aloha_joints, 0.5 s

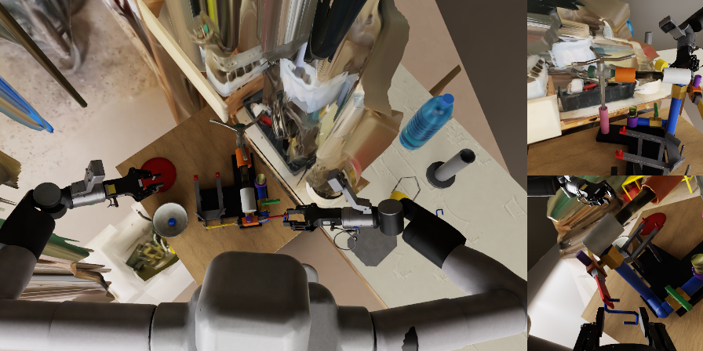R joints 50 77 -88 -113 80 9 40, 274 -71 120, 2 94 -34, 77 -23 -59, 41. L joints -72 89 109 -90 -69 -28 -58, 360 287 140, 32 -88 -35, -94 -35 0, 19. Camera 46 10 1223, 30 -1 -95, 3 -100 1
[-1.263, 1.545, 1.906, -1.566, -1.205, -0.485, -1.019, 0.27, 0.870, 1.344, -1.544, -1.978, 1.394, 0.158, 0.705, 0.58]

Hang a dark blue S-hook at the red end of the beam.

[-1.276, 1.539, 1.895, -1.574, -1.162, -0.435, -0.995, 0.85, 0.870, 1.343, -1.545, -1.978, 1.396, 0.160, 0.705, 0.74]
